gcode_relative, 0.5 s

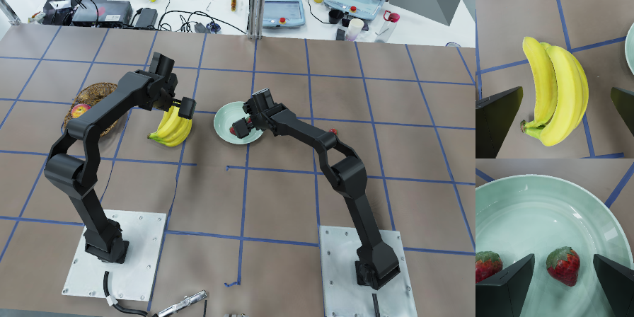R 514 0 26, 55 40 -74, 59 -81 0, 58. L 450 266 157, 48 0 -87, -19 -98 -10, 86. Camera -101 3 853, 47 3 -88, 8 -100 1

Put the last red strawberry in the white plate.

T1 G91 G1 X-8.6 Y-5.0 Z27.7 A0.0 B0.0 C0.0 S64.5
T2 G91 G1 X0.0 Y0.0 Z0.0 A0.0 B0.0 C0.0 S85.6
